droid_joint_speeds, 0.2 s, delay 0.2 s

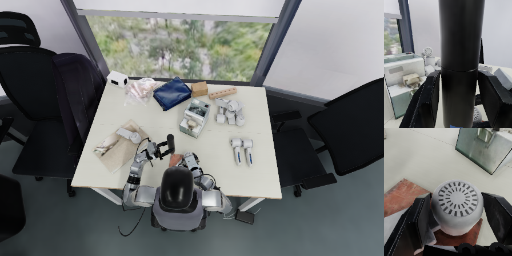R joints -10 -25 35 -40 27 49 -30, 273 -23 55, 86 34 -39, 42 -89 14, 55. L joints -10 32 7 -24 -43 19 -49, 269 66 194, 45 -88 16, -89 -45 1, 37. Camera -177 -44 1176, 49 1 -87, 6 -100 2

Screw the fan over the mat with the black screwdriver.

[0.00, 0.00, 0.00, 0.00, 0.00, 0.00, 0.00, 0.82, 0.55, -0.25, -0.15, -0.31, 0.17, -0.25, -0.12, 1.00]
